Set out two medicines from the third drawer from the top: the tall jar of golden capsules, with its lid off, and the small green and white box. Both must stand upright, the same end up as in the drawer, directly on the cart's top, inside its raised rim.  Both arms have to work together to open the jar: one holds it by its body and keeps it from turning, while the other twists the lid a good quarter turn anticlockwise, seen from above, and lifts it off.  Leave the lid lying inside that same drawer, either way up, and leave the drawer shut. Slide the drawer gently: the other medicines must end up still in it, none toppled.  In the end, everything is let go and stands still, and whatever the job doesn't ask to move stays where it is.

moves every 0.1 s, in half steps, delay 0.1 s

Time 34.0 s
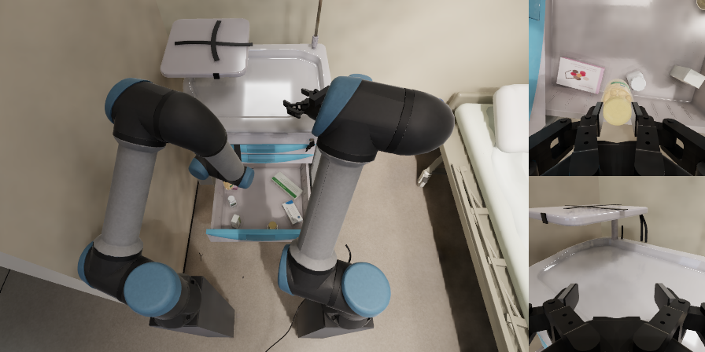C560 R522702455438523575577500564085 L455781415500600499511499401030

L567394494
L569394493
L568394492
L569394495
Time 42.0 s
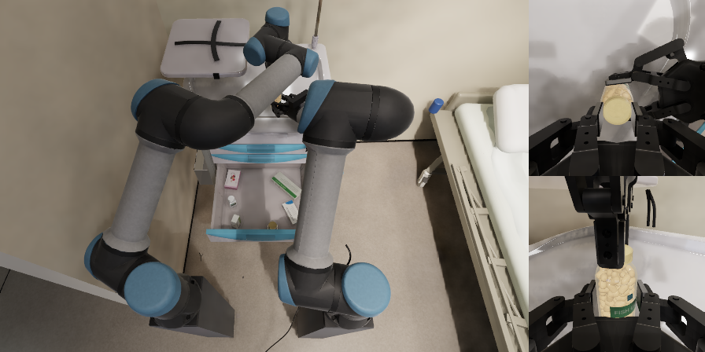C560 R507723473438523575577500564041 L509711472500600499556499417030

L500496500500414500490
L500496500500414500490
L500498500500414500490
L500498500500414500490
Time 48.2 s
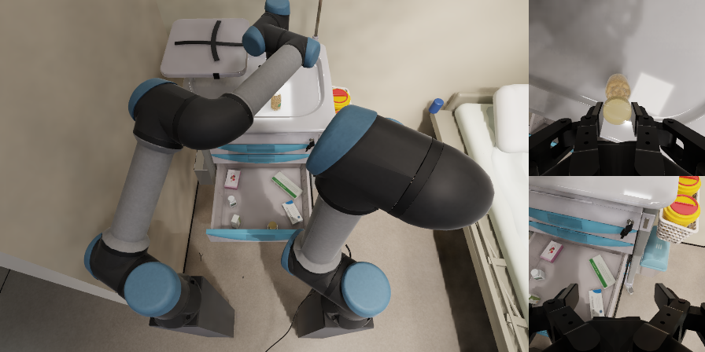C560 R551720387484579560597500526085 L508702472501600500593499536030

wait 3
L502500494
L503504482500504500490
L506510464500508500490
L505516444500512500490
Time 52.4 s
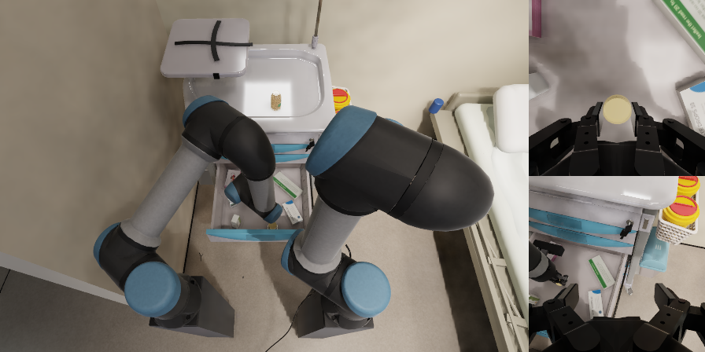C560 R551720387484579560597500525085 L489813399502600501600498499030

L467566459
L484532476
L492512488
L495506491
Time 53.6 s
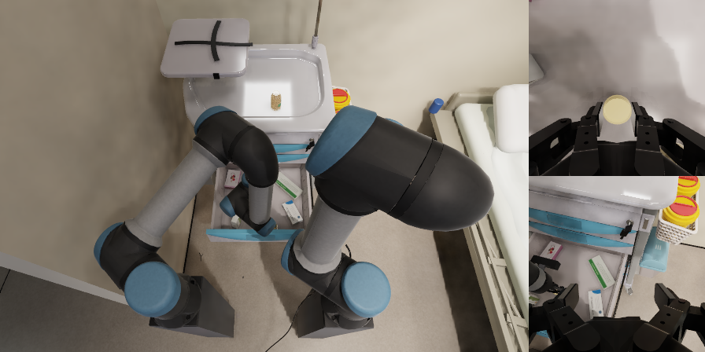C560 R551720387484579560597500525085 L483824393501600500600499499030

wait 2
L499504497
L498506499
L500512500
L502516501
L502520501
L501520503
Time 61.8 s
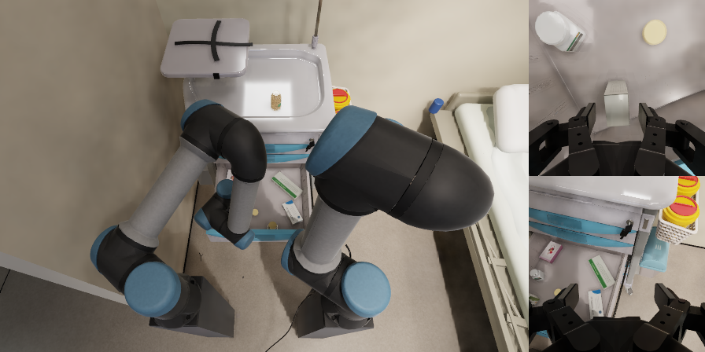C560 R551720387484579560597500525085 L461814377500600499591500459048

L502514505501492498500
L502506505
L501502503
L501498503500498500460
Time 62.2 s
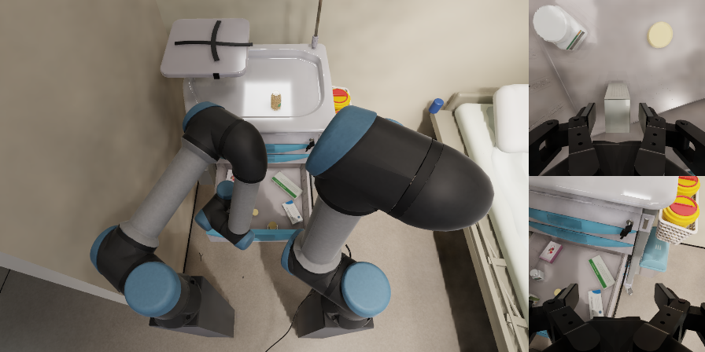C560 R551720387484579560597500525085 L461817377501600499593499463048

L501498503500498500460
L501498503500500500460
L503496503501500498468
L503496503501500498476
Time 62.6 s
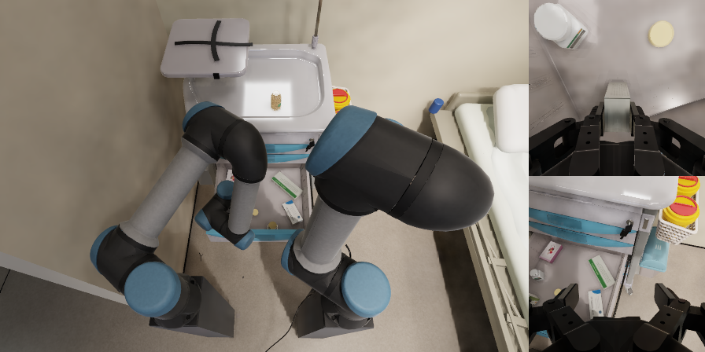C560 R551720387484579560597500525085 L461817377500600499593500463024

L503496503500500500476
L502488505502500501476
L502480505
L502458505
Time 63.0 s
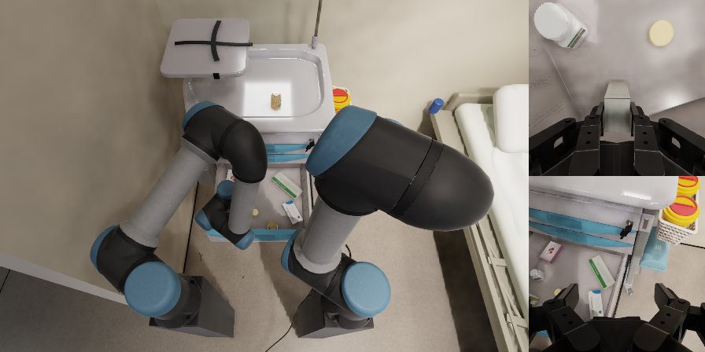C560 R551720387484579560597500525085 L461816377500600499593500463024

L504444506
L506424507
L510418508
L521410517501502498490
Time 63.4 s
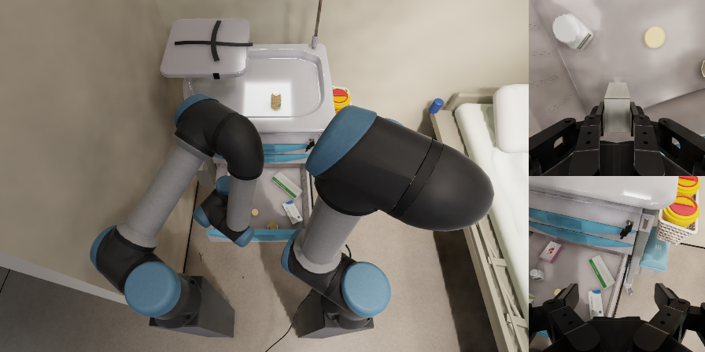C560 R551720387484579560597500525085 L461806377500600499593500464024

L533410524
L552406536501506498490
L563406542501506498490
L570404547501508498490
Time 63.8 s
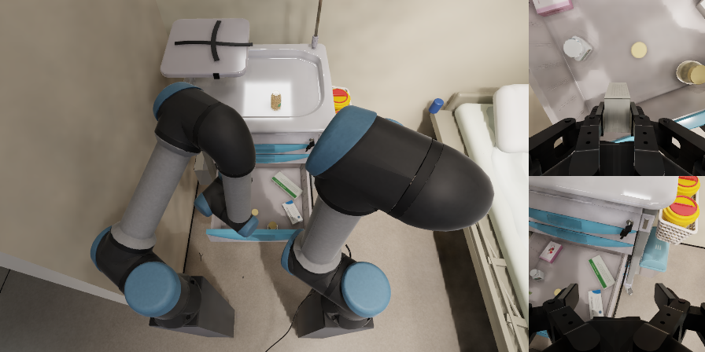C560 R551720387484579560597500525085 L467790381500600499592500462024

L571404548501508498490
L573402549501508498490
L573402549503506499490
L571404548503506499490
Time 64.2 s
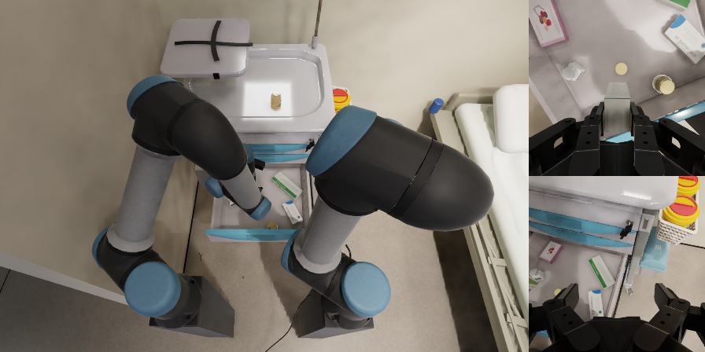C560 R551720387484579560597500525085 L480773390500600499590499457024

L571404548503508499490
L572402550501508498490
L572402550501508498490
L572402550501506498490
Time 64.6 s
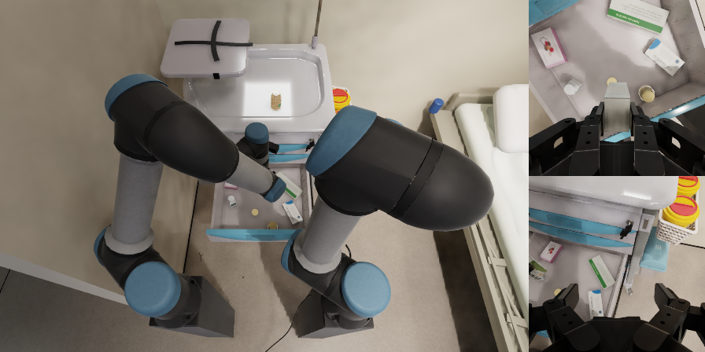C560 R551720387484579560597500525085 L492756398500600499588500453024

L571402550501506498490
L567402555
L562402559501504498490
L555404567
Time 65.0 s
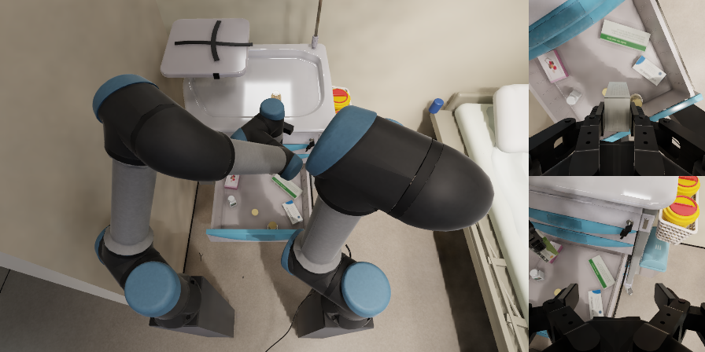C560 R551720387484579560597500525085 L504740407500600498587500451024

L551404572
L546404574
L545406576
L539416569
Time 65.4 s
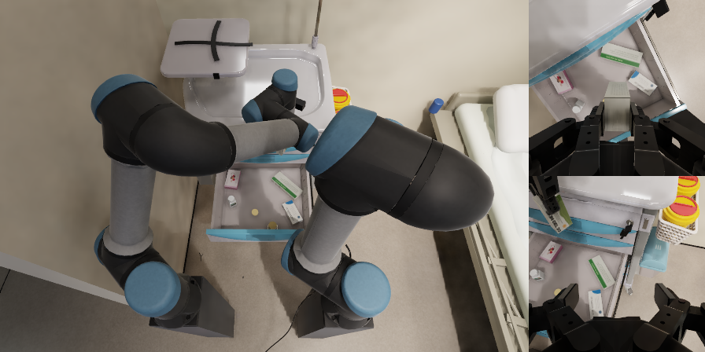C560 R551720387484579560597500525085 L514723420500600499586499450024

L535426563
L523450544
L516466530
L506486513
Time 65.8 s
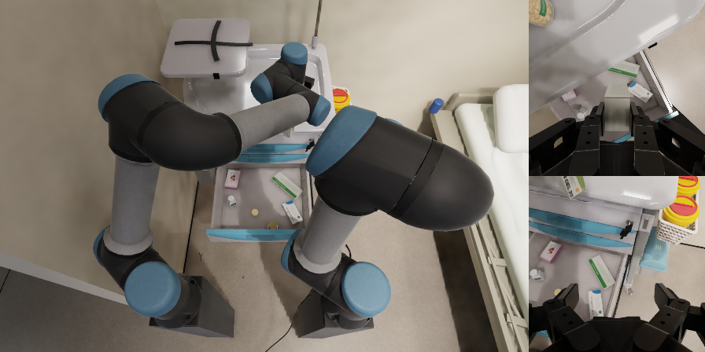C560 R551720387484579560597500525085 L519711430500600499586499450024

L501492507
L499498504
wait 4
L503500508
L512500529
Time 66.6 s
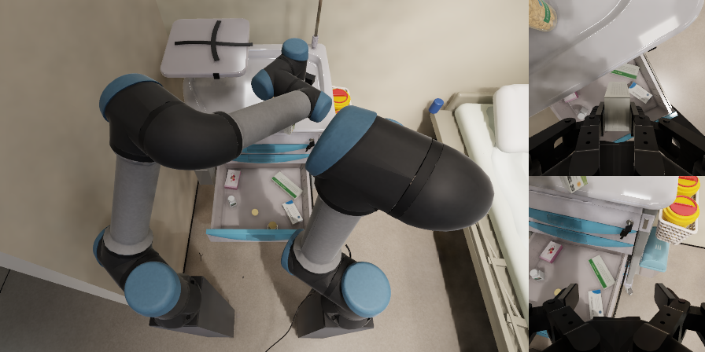C560 R551720387484579560597500525085 L520709431500600499586499450024

L525502557
L534504582
L536508598
L534512608
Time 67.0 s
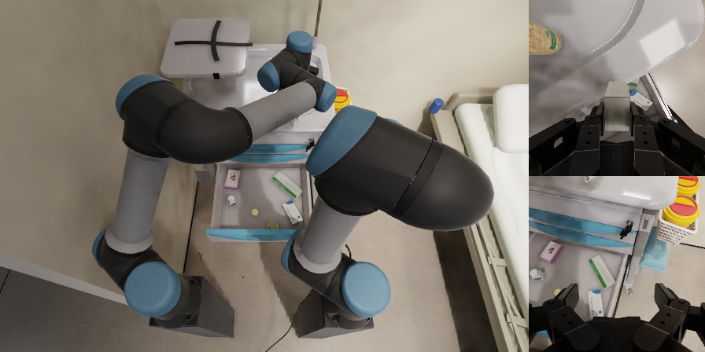C560 R551720387484579560597500525085 L525710442500600499586499450024

L529518611
L523524604
L517526593
L510524577
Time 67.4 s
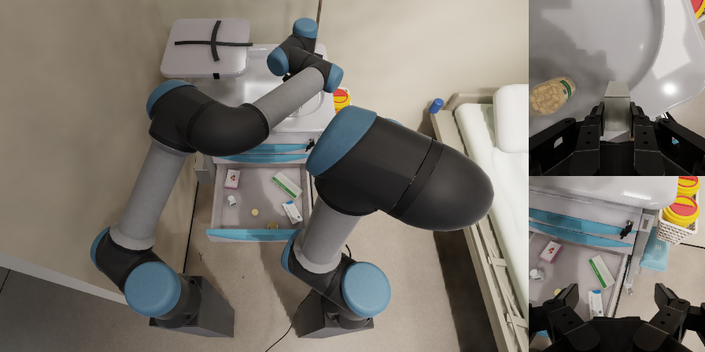C560 R551720387484579560597500525085 L530713462500600499586499450024

L503520557
L499516534
L499508514
L500504504
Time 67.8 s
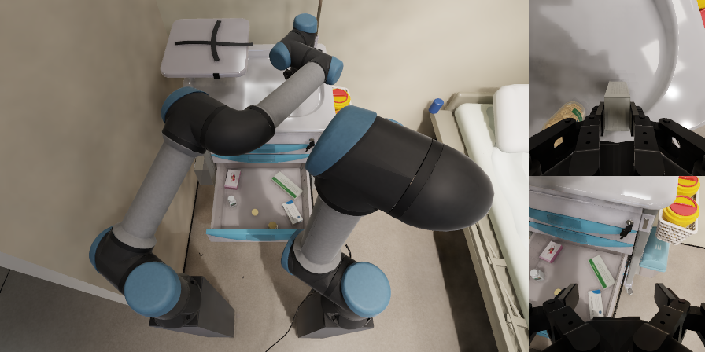C560 R551720387484579560597500525085 L531716472500600499586499450024

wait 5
L500504500
L500508500
L500512500
L500516500
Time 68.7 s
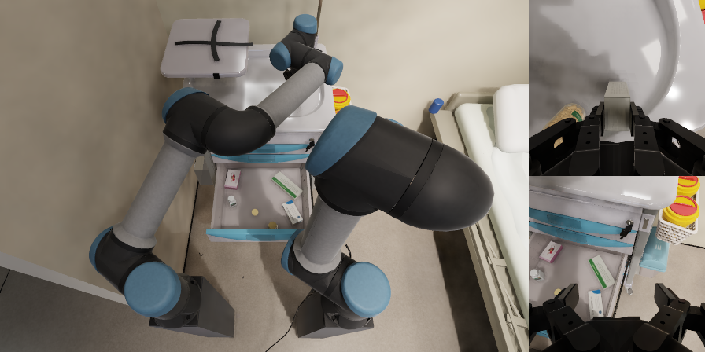C560 R551720387484579560597500525085 L531717472500600499586499450024

L500518500
L498518499
L498518499
L498516499
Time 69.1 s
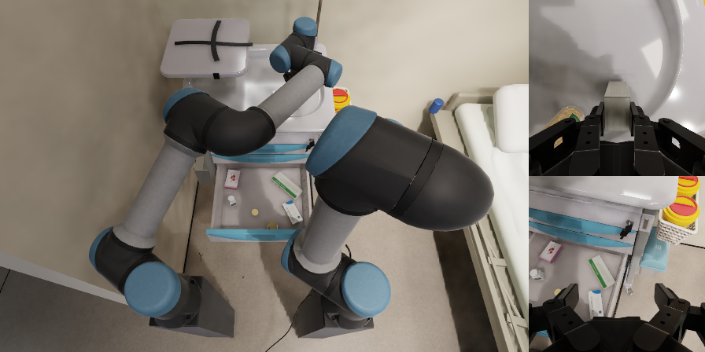C560 R551720387484579560597500525085 L531719472500600499586499450024

L500512500
L500506500
L501504498
L501502498500502500529
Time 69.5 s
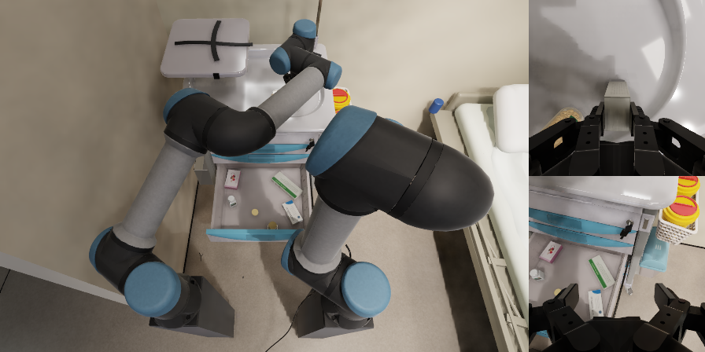C560 R551720387484579560597500525085 L531721472500600499586499450024

L500502500500502500529
L500500500500500500529
L500500500500500500520
L501492498500500500509
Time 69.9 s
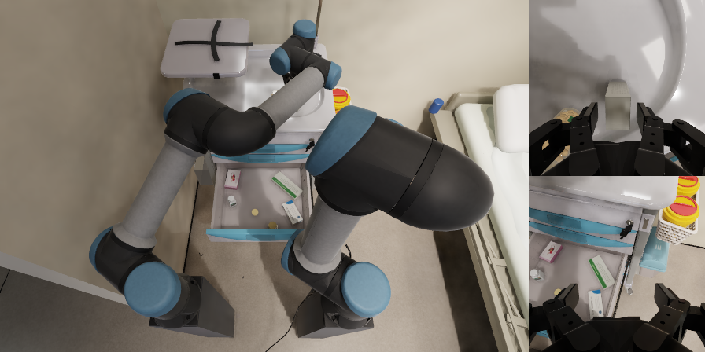C560 R551720387484579560597500525085 L531721472500600499586499449048

L501486498
L501466498
L500446500
L491426494
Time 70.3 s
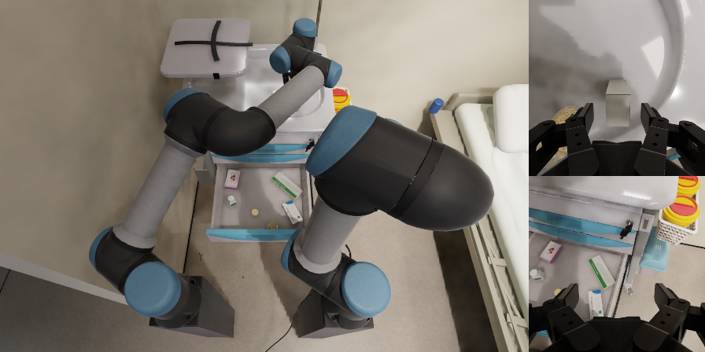C560 R551720387484579560597500525085 L530719472500600498586499449053

L482418491
L459414479503500499533
L441418470503500499533
L421418460503500499531
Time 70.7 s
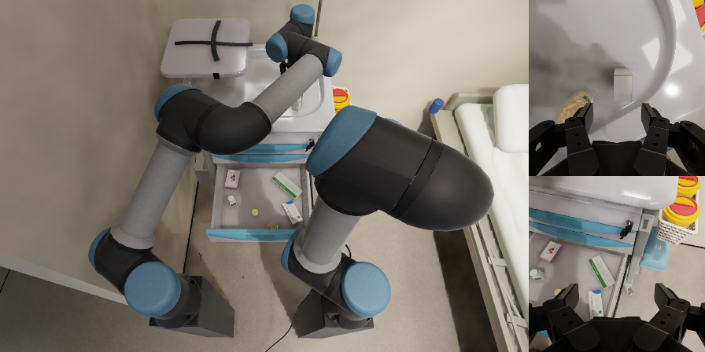C560 R551720387484579560597500525085 L526706469500600499586499449059

L414420457503500499520
L409420453501500498509
L407422452
L407422452
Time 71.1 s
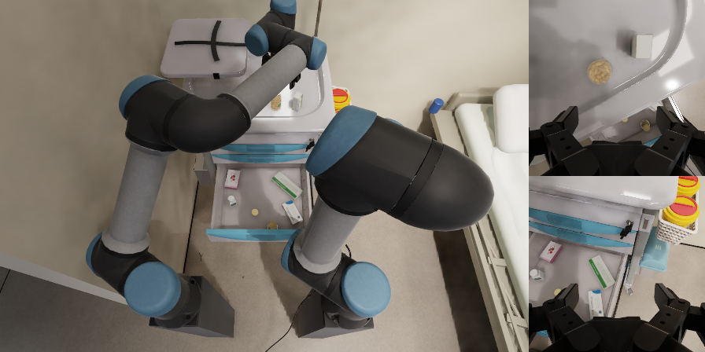C560 R551720387484579560597500525085 L510694461500600499586499449085

L407422452
L409422453
L407424452
L415432455
